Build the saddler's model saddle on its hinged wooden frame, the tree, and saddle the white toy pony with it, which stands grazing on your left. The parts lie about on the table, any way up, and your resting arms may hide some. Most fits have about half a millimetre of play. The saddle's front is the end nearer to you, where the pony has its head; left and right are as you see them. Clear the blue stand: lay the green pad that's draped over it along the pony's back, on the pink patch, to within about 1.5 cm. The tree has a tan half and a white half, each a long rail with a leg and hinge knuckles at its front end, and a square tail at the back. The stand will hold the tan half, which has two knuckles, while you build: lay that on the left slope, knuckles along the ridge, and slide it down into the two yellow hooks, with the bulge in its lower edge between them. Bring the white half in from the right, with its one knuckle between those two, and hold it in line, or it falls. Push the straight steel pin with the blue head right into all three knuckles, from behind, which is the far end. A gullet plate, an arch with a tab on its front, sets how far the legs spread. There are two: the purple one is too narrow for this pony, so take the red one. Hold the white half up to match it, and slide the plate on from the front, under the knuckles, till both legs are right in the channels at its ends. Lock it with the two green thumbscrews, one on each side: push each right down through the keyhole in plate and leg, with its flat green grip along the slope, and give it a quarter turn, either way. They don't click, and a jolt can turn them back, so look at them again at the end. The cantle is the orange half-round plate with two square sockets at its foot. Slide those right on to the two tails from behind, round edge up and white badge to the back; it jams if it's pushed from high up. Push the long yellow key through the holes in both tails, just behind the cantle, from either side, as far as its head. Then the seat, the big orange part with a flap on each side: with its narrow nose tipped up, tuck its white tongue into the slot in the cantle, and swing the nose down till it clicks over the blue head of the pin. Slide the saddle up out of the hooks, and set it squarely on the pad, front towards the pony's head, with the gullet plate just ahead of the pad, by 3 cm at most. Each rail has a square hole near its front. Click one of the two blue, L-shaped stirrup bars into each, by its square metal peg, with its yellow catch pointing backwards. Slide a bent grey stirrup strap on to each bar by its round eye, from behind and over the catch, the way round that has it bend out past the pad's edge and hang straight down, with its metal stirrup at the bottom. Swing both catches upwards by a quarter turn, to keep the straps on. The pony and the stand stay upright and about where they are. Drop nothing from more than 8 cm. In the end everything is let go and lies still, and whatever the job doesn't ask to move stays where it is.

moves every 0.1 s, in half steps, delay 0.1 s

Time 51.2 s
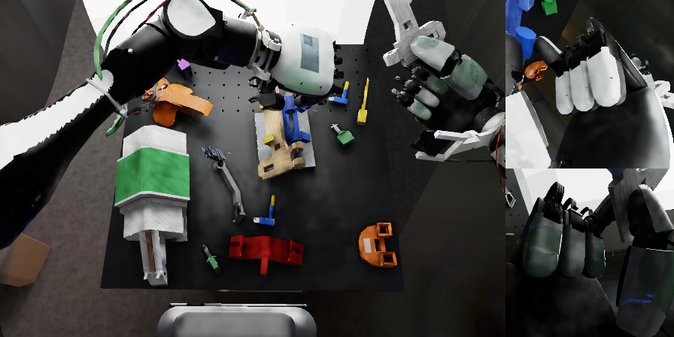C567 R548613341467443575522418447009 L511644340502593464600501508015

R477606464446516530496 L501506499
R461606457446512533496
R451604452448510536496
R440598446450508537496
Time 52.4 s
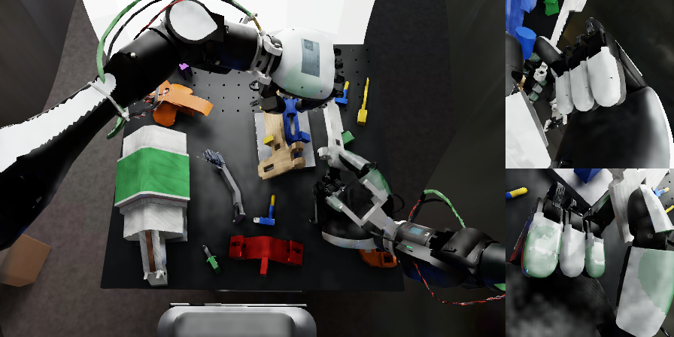C567 R529655320501510599562422507009 L512645339502593464600501508015

R486496497
R490496498
R492498497
R493498498
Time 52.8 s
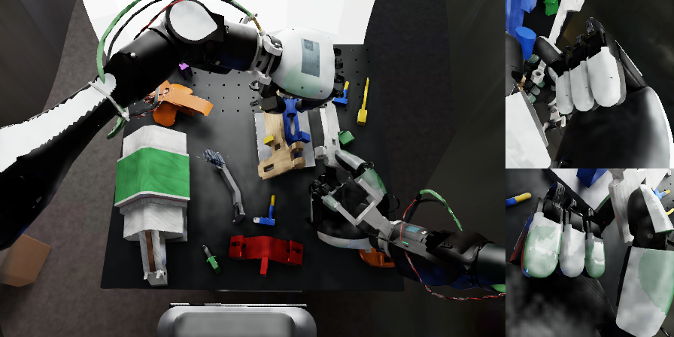C567 R527654320502510599563422507009 L512645339502593464600501508015

R496498498
hold
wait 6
R493496498501500501496 L503502497
R487494495504500502496 L503506494
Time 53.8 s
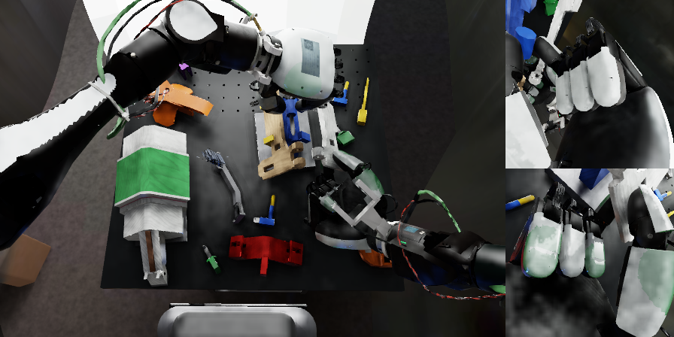C567 R526654320501510599563423507009 L512645340502593464600501508015

R487496495 L503506494
R489502497 L503506492
R490504498 L503504494
R490502498 L502504493
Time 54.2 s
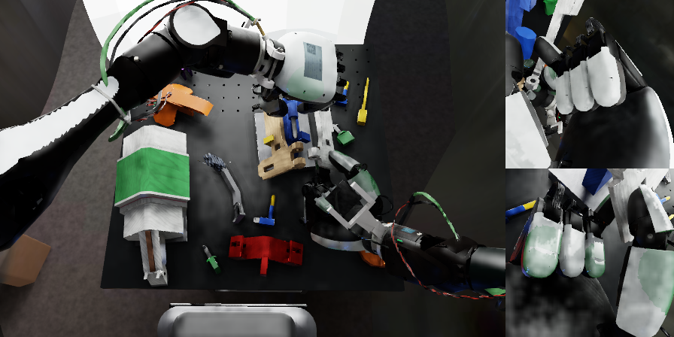C567 R524653320501508600563423506009 L513646338502593464600501508014

R492502500 L500502497
R492502500
R493500498
R496500498
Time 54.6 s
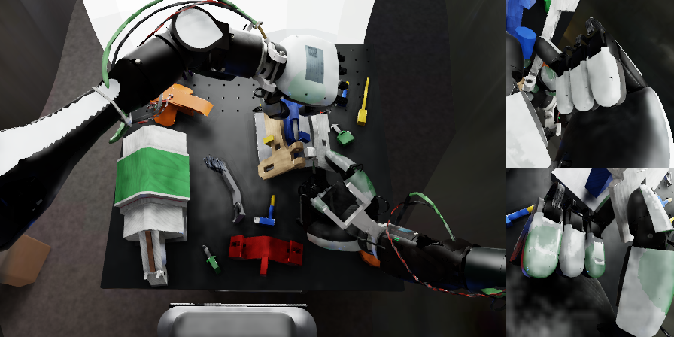C567 R523654320501508600563423506009 L513647338502593464600501508014

R493500498
R492502500
R490502498
R487500498
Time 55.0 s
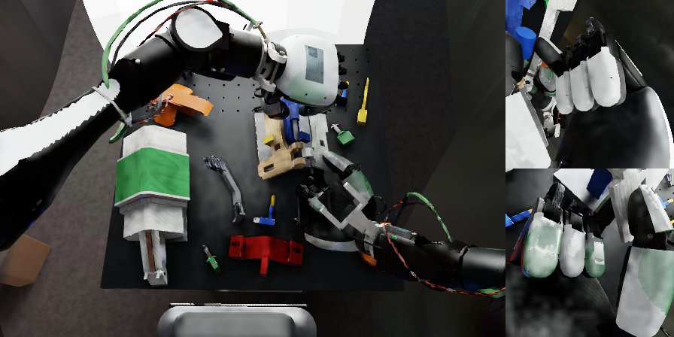C567 R522653320501508600563423506009 L513647338502593464600501508014

R487500498
R487500498
R487500498
R489500500
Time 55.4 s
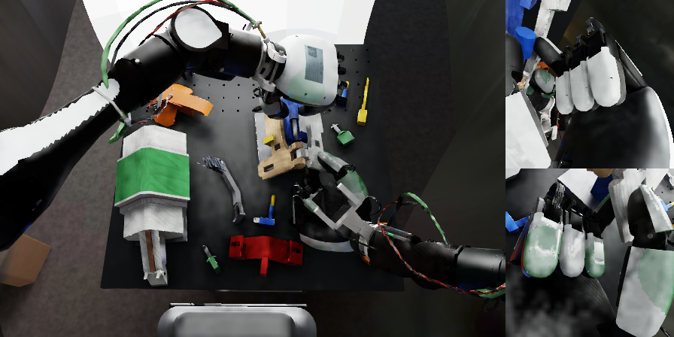C567 R520653319501508600563423506009 L513647338502593464600501508014

R492500500
R494500500
hold
hold
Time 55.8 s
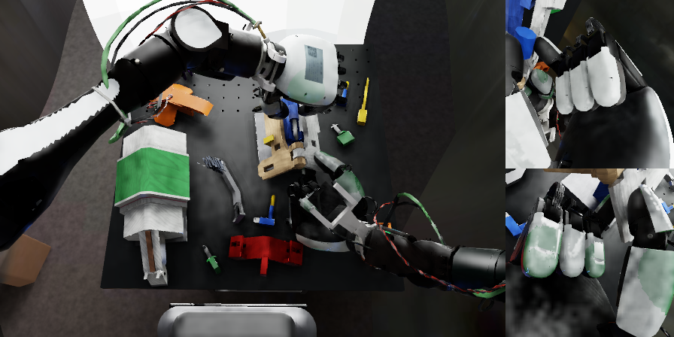C567 R519653319501509600564423506009 L513647338502593464600501508014

hold
hold
R501502499 L500500494
L500498489
L499500490
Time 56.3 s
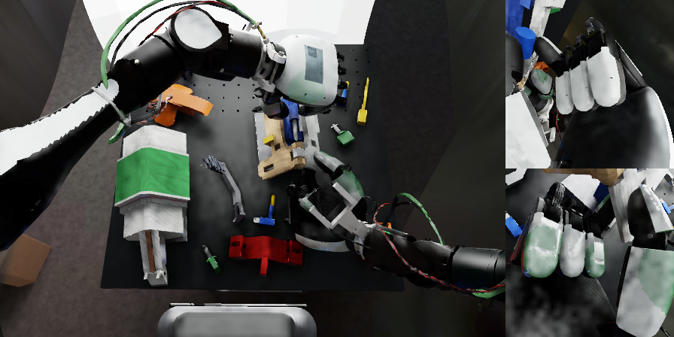C567 R519653319502509600564423506009 L513647337502593464600501508014

L497504491
L497504494
L497504491
L499502493
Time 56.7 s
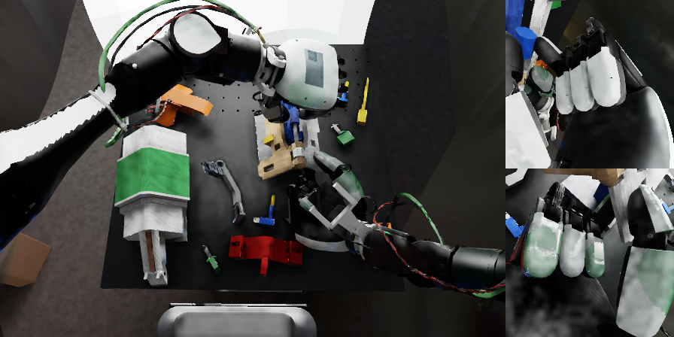C567 R519653319501509600564424506009 L513647336502593464600501508014

L499502493
L499502493
L499502490
L499502490
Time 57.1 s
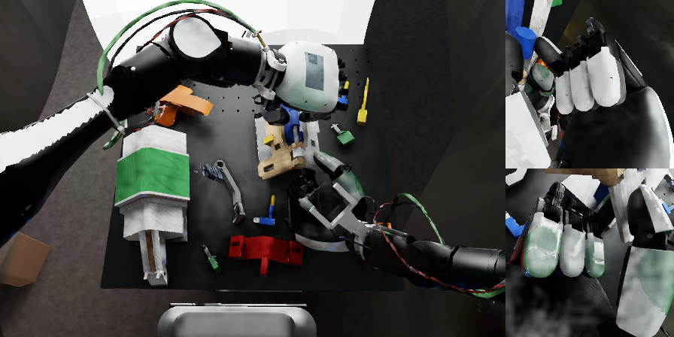C567 R519653319501509600564423506009 L513647335502593464600501508014

L500502489
L500502492
L500502492
L500502486
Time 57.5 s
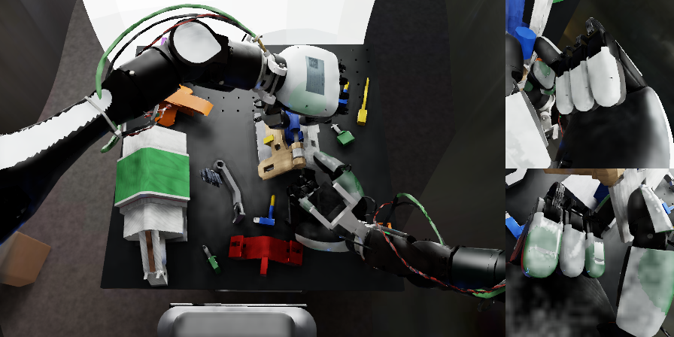C567 R519653319501509600564423506009 L513647333502593464600501508014

L500502477
L501502475
L501502475
L500502480
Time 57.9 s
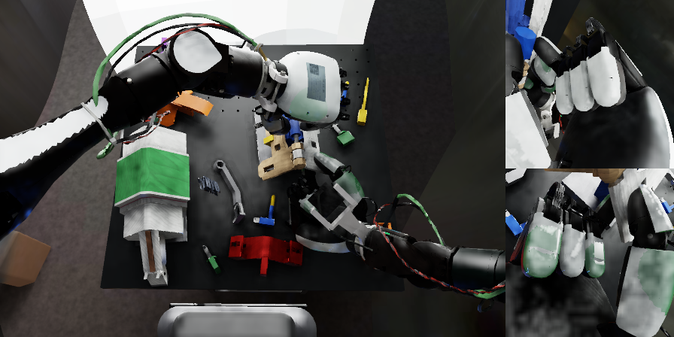C567 R519654319501509600564423506009 L513647330502593464600501509014

L499502484
L500502486
L500502483
L500502489
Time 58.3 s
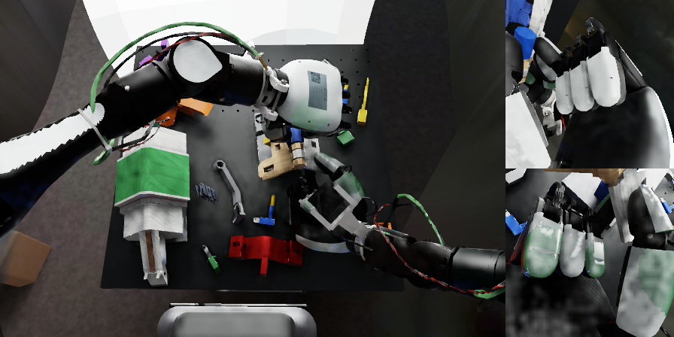C567 R519654319501509600564423506009 L514647327502593464600501508014

L500502494
L500500500
L503498503
L504498504
hold
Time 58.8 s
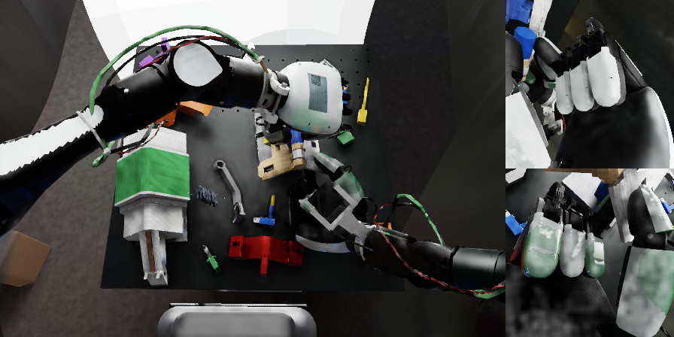C567 R519654319501509600564423506009 L514647327502593464600501508014

L503502497
hold
hold
R500500500499500499517 L501500499500502500518
R500500500499500499517 L503500500500502500518
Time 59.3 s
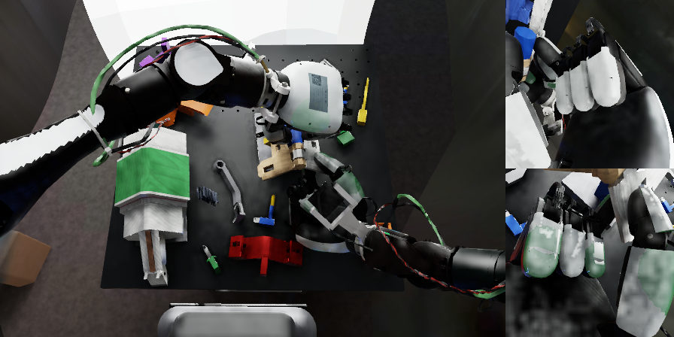C567 R519654319501509600564423506009 L514647327502593464600501508014

R500498500499500501512 L503500497500502500513
R499500499500500500507 L503500500500502500508
R499500499500498500506 L500500500500500500506
R499502499499500501505 L500500500500500500505
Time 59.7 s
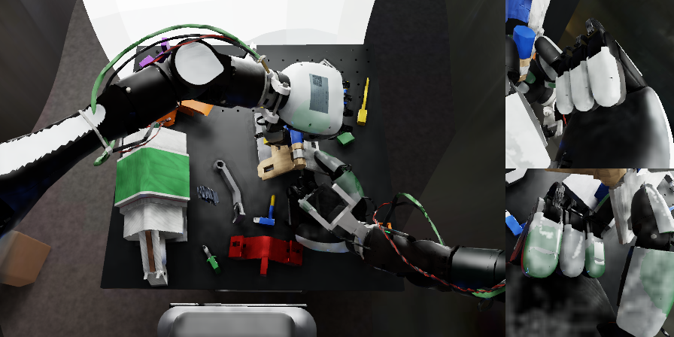C567 R518653319501509600563423506014 L514647326502593464600501507020

R499502499500498500505
hold
R499502487 L499492501500498500500
R500504477 L497484503500496500500
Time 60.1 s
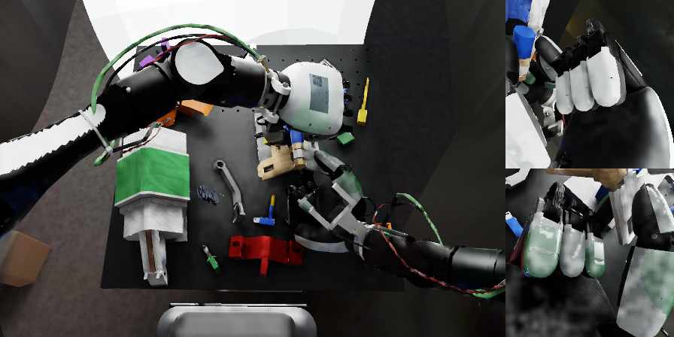C567 R518653319501509600564424506015 L514647326502593463600501507021

R501504472 L498476507
R501504472 L498474507
R500502477 L500478506
R502502482 L498482504
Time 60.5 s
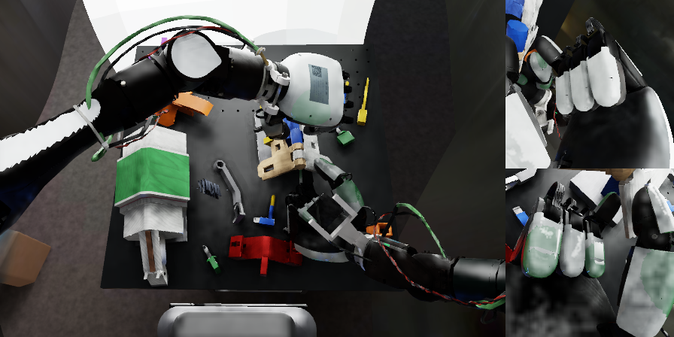C567 R518653315501508600564424506015 L514643327503593463600501509021

R502502482 L498482504
R502502482 L500482506
R500502480 L500482506
R500504486 L500490503
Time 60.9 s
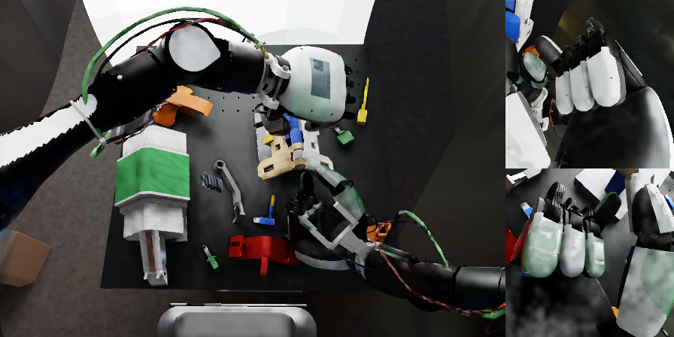C567 R518653312501509600564424506015 L514640327503593463600501509021

R502504493 L500496503
R502504496
R500502497
hold
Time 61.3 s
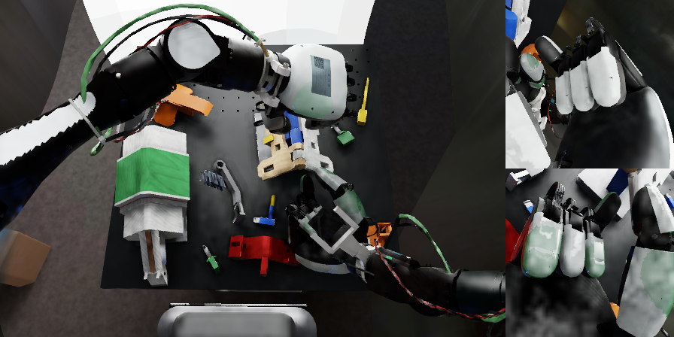C567 R518653311501509600564423506015 L514639328503593463600501509021

R500504497
R500504497
hold
R501504499
hold
hold
R500502497
R500502497
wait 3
R506496489500500500508
R510490479500500500508
R512478466497498503511
R514470459493498504510
R495448474484496507512
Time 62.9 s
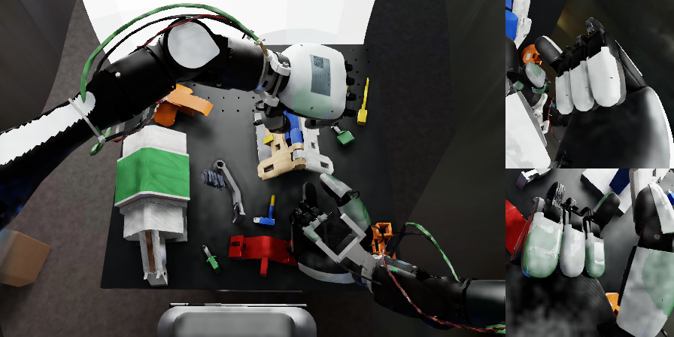C567 R519650307500511599566425508020 L514639328503593463600501509021

R480430494473496512510
R498420507473500515512
R511440512487508501511
R524446510490512487509
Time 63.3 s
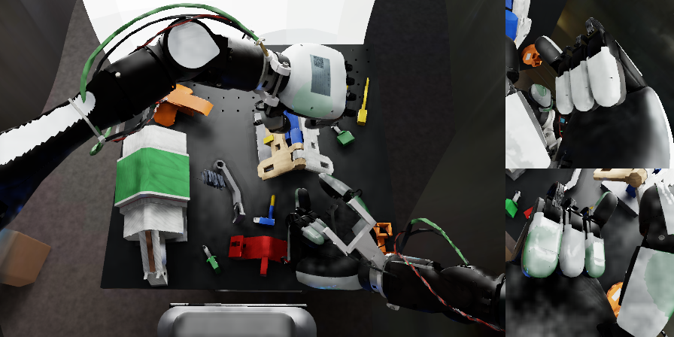C567 R517641303497530595572435523028 L514639328503593463600501509021

R551452507485522478511
R580448509479534473509
R597468512478540480512
R600504506469544491510
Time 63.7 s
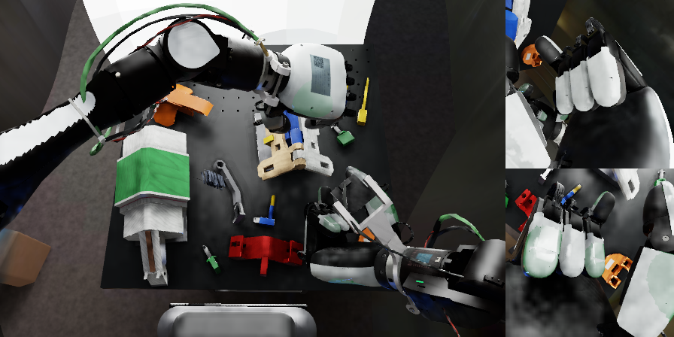C567 R527637303517546587567430524034 L514639328503593463600501509021

R579542490458536499513
R558564480450530506511
R543568475449528510513
R533568471449526513510
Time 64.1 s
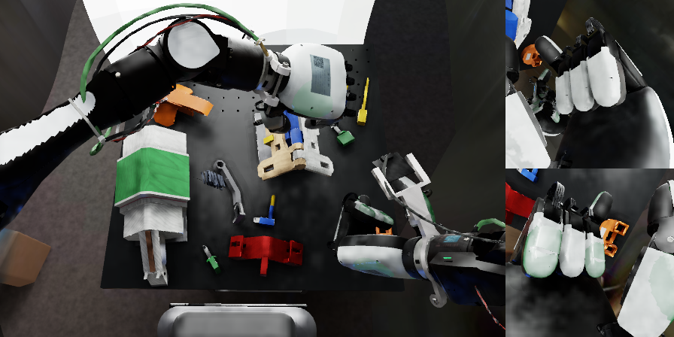C567 R541645300535569563574438526042 L514639328503593464600501509021

R523560467449526516512
R519554465450528517511
R511544468450528520509
R508538470451530522507
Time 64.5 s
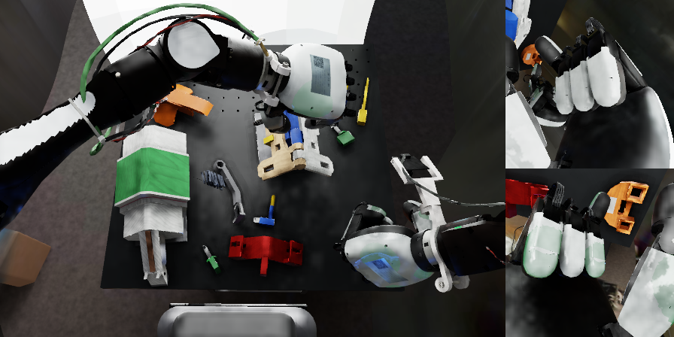C567 R545656293534590528586458529049 L514639328503593464600501509021

R500526477454530525506
R496518482456532526505
R492510491460532527505
R489504500464532529500
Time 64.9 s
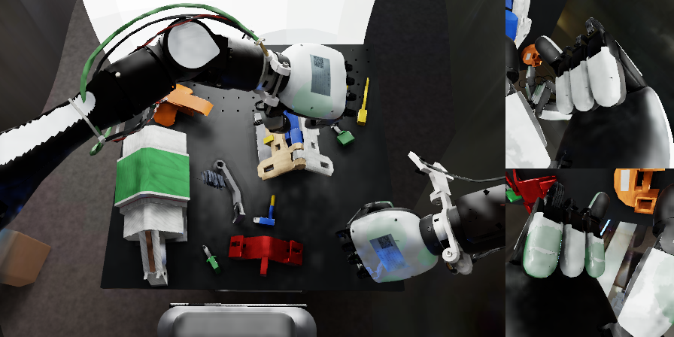C567 R545659288518598492597483518051 L514639328503593464600501509021

R490508504473526523500
R494512506480520517500
R497520500489510508500
R500526497
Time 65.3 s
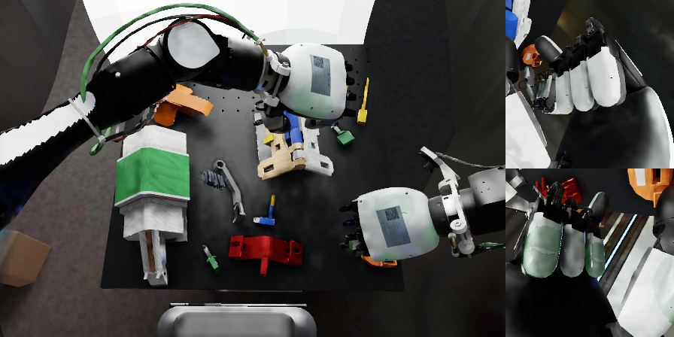C567 R543660289500597475600500503051 L514639328503593464600501509021

R500526494
R500522494
R500512497
R499506499
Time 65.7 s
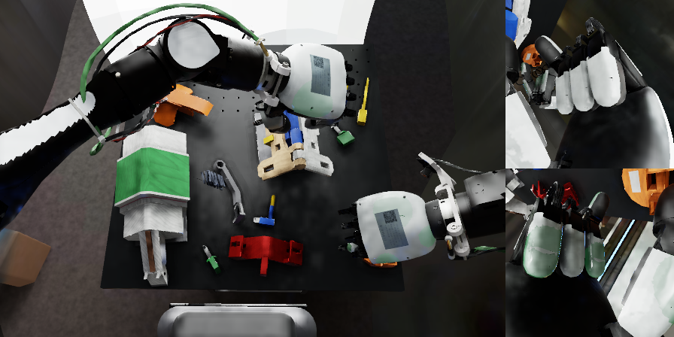C567 R543664289500596473600501503051 L514639328503593464600501509021

hold
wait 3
R500516503503502500500
R500530503
R503536494
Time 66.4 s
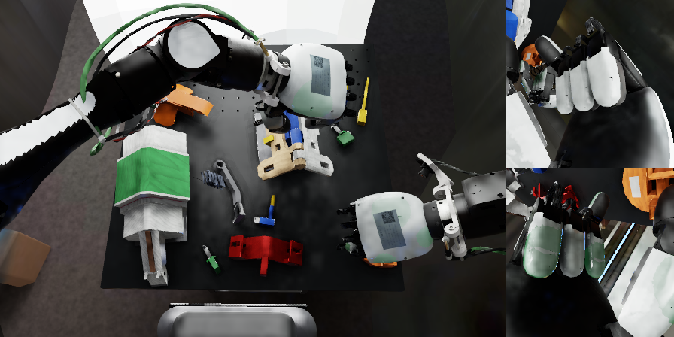C567 R543665290499597475600502502051 L514639328503593464600501509021

R500536492
R500528492499500499496
R499530490
R499530490499498493494
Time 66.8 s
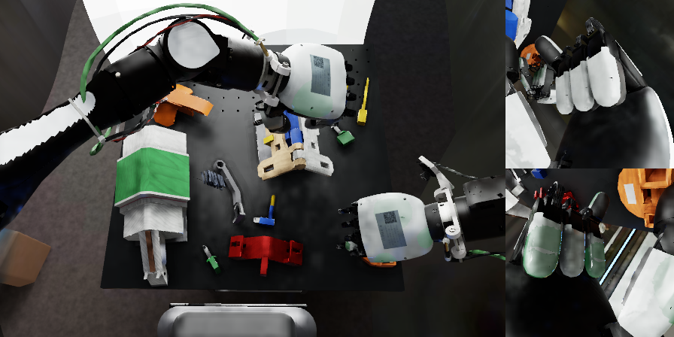C567 R543667290495597475600505499052 L514639328503593464600501509021

R502532490499498493495
R500532492500496492479
R500530492499496490479
R497530494500496492487
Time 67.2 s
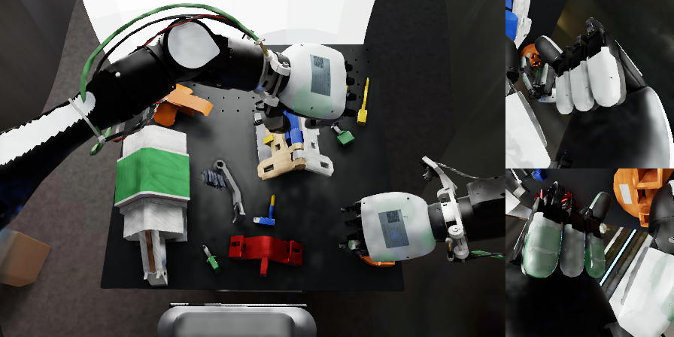C567 R544668290495597474600505498039 L514639328503593464600501509021

R493526493500496494500
R492524491500496494500
R492524491500496494500
R492524491500496494500
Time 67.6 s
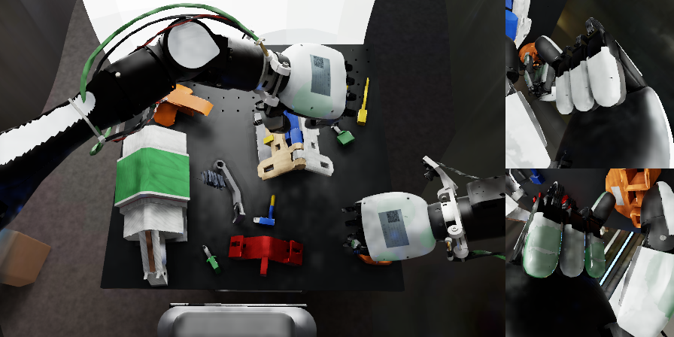C567 R545668290496597475600504498030 L514639328503593464600501509021

R492518491500494494500
R492512489500494494500
R490502490500494494500
R490484490
R493470493
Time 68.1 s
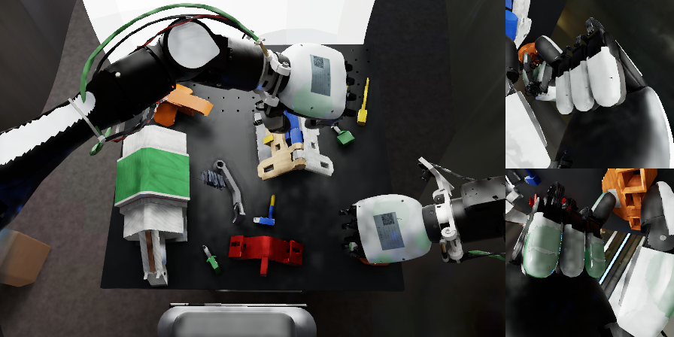C567 R544669290500597475600500500030 L514639328503593464600501509021

R499460499
R500468506
R503484506
R501494501
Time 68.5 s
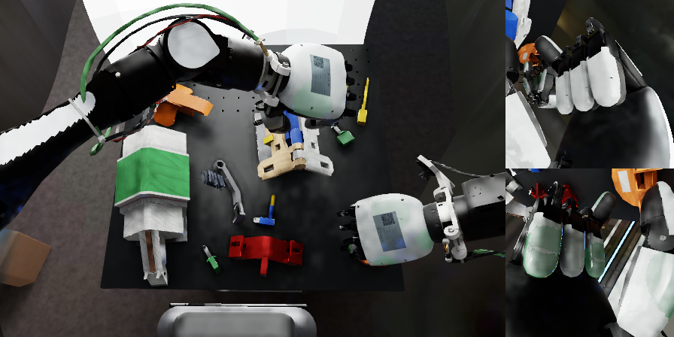C567 R543664288500597474600501501030 L514639328503593464600501509021

hold
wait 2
R499490501507494499500
R500484503514488497500
R498478507527478496507
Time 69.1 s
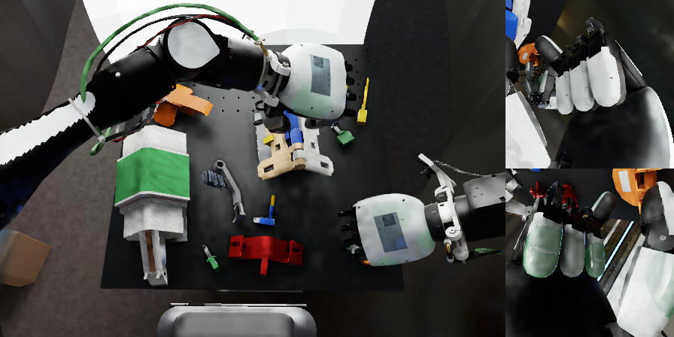C567 R543663289501597477600500504030 L514639328503593464600501509021

R500476508534472495507
R497470508540466495507
R496466507543462495507
R494464506544462494509
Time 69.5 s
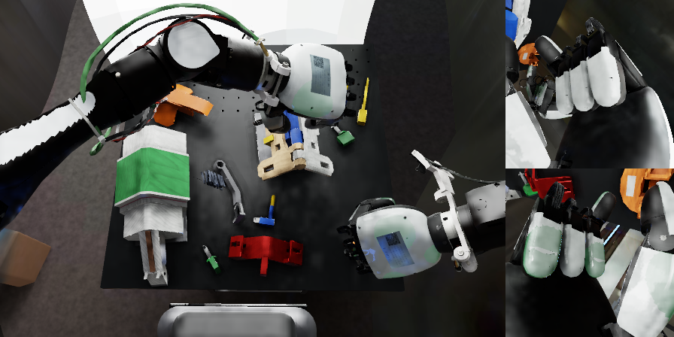C567 R542659291507600503597492525030 L514639328503593464600501509021

R493464504544462494509
R491464505545462492511
R493466507544462491510
R494468508545462490512
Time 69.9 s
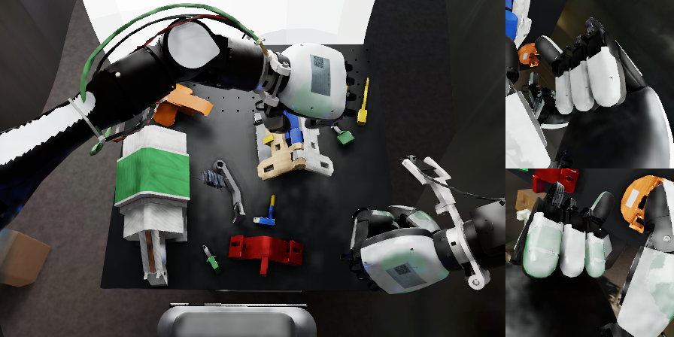C567 R540653292506593536585476547036 L514639328503593464600501509021

R497470508544462488510
R498474507543462487512
R498474510544462485510
R501478510543462484512
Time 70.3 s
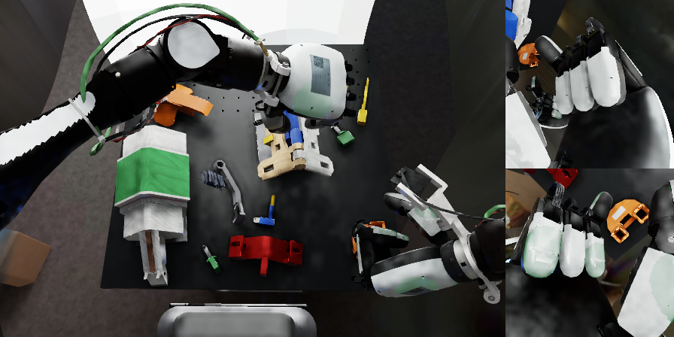C567 R539647293498577564566453558043 L514639328503593464600501509021

R501480510541462482510
R503484509540462481512
R501484507540460481510
R501486504539460480512
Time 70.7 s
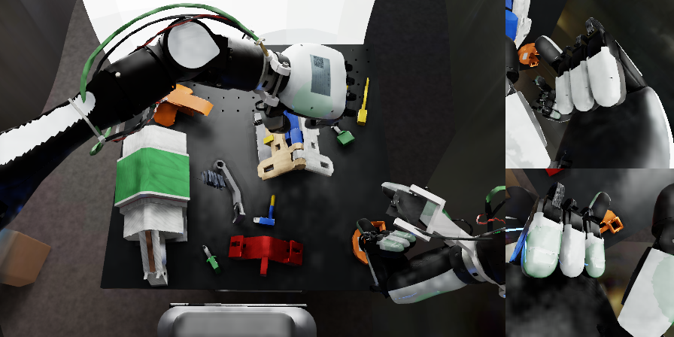C567 R539644295485556581542429557050 L514639328503593464600501509021

R500486503537460478510
R500488500536458480512
R500488497536458480510
R503492497534458478512
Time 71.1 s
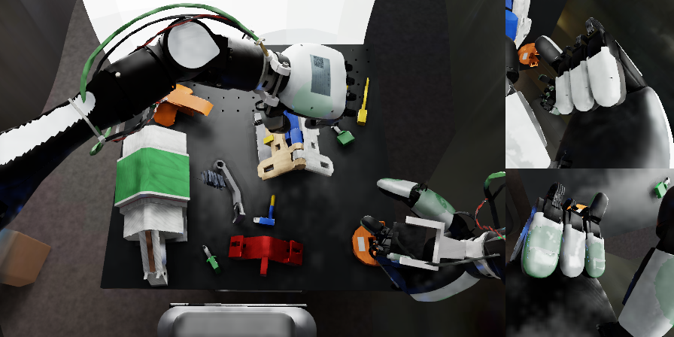C567 R538642295465537586514411544058 L514639328503593464600501509021

R502494496536458477510
R503496494534458478512
R503496492534456478510
R504498496534458478511
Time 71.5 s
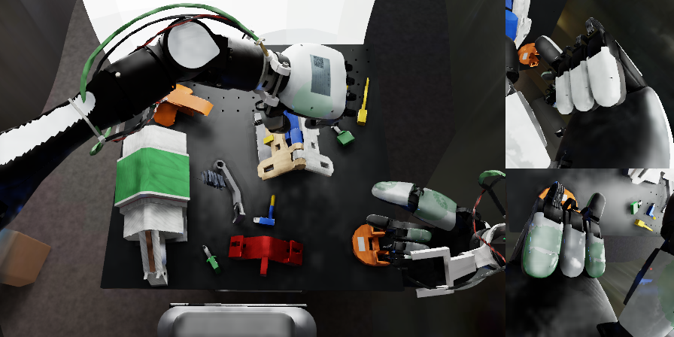C567 R538641294443523578488403520066 L514639328503593464600501509021

R506498500534458481509
R504500499536458482512
R503500500536458485510
R503502497536456485510
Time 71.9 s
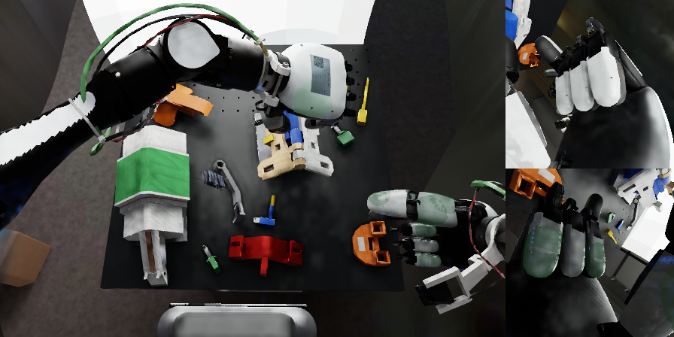C567 R538640292422514561474404489074 L514639328503593464600501509021

R503504500536458485508
R507508502537458484506
R510508502540458484505
R514510503539460482500
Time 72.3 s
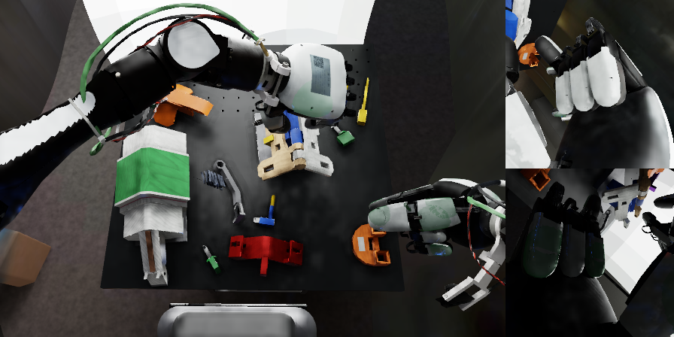C567 R538640292407510536473415455079 L514639328503593464600501509021

R516512502539462480500
R517512503539464480500
R517514503540462478500
R517516500539462477500
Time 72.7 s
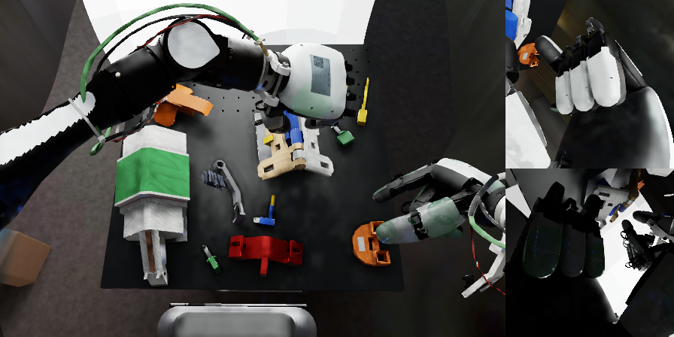C567 R541642292402517513479436426079 L514639328503593464600501509021

R516520499540464475500
R509522495539470477500
R503526489537470478500
R505532485536472474500
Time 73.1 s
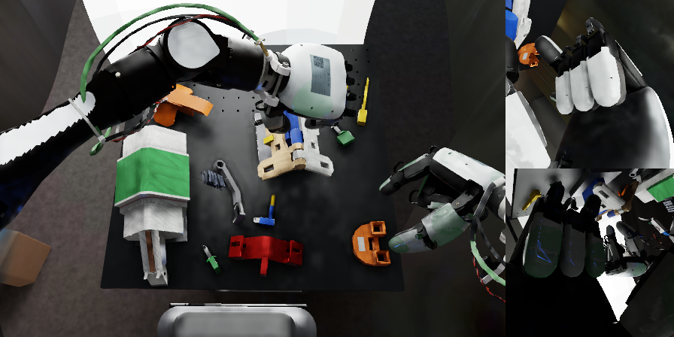C567 R545646293407536495492465407079 L514639328503593464600501509021

R507540482536476468500
R517542481532486464500
R526544478528494462500
R522546479518500469500
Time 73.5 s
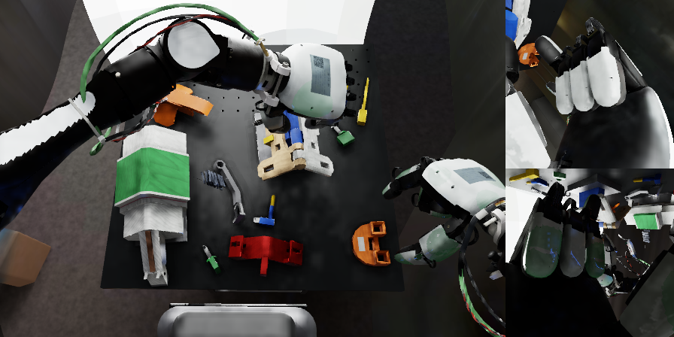C567 R549653292421561494501493400079 L514639328503593464600501509021

R517548481512502475500
R500546486505502487500
R485542490
R480536494
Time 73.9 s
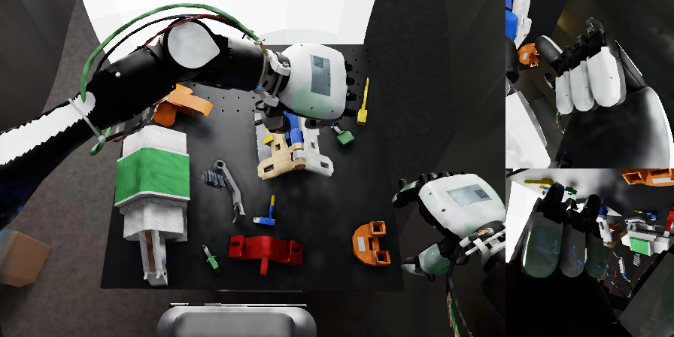C567 R553660290432573501500502400079 L514639328503593464600501509021

R483530494
R492518497
R496510498
R499506499
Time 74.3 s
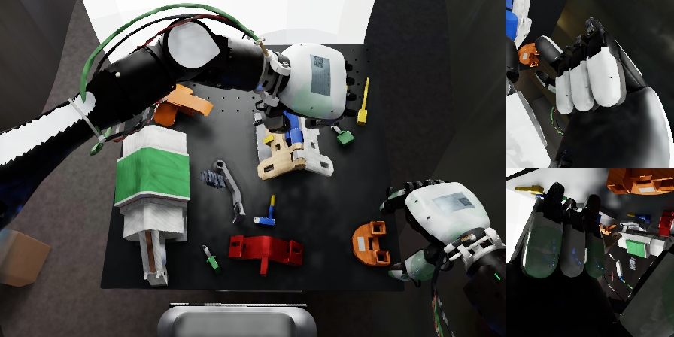C567 R549664289430572500501500400079 L514639328503593464600501509021

hold
hold
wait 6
R497512500500498500500
R493526501501494501500
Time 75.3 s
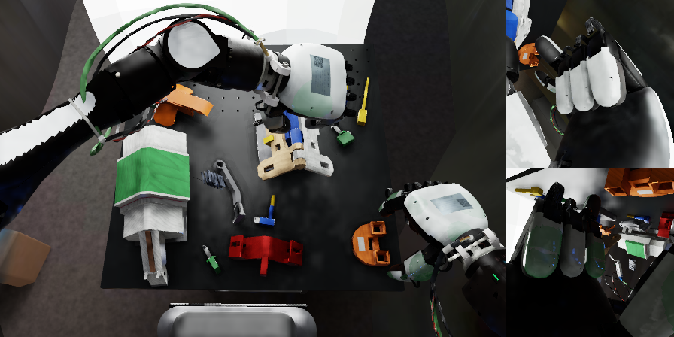C567 R550665289430572500501500400079 L514639328503593464600501509021

R489532500
R486532497
R485524495499500501496
R487516495
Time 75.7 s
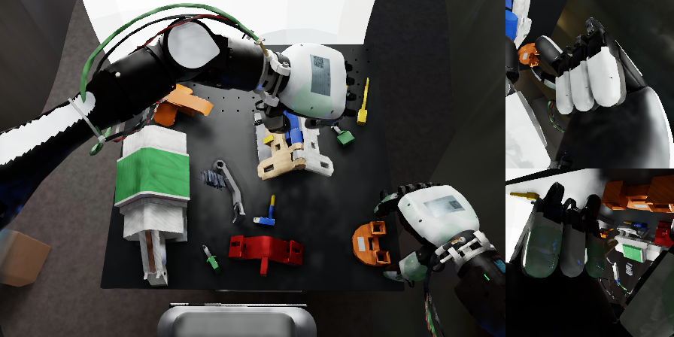C567 R549670289431572499503501400079 L514639328503593464600501509021

R490510496499500501494
R493506498499500501495
R497502500499500501478
R499500501500500500479
